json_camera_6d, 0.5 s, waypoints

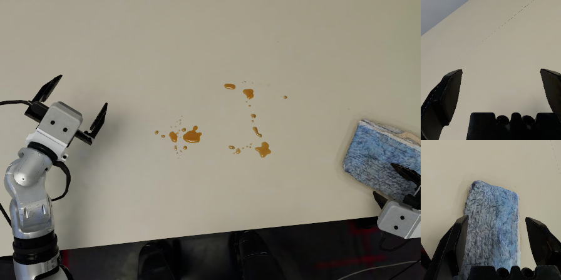R 323 76 836, -42 -52 74, 34 -85 -40, 60. L -222 -79 785, 35 -79 50, 82 52 25, 83. Camera 905, 0 -28 -96
{"right": {"position": [0.323, 0.076, 0.836], "rotation": [-0.842, -0.084, -0.533, 0.340, -0.849, -0.404], "gripper": 0.060}, "left": {"position": [-0.222, -0.079, 0.785], "rotation": [0.455, -0.323, -0.830, 0.818, 0.520, 0.246], "gripper": 0.083}}

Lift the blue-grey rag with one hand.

{"right": {"position": [0.327, 0.077, 0.835], "rotation": [-0.851, -0.085, -0.518, 0.343, -0.837, -0.426], "gripper": 0.060}, "left": {"position": [-0.227, -0.080, 0.782], "rotation": [0.451, -0.324, -0.832, 0.826, 0.505, 0.251], "gripper": 0.083}}
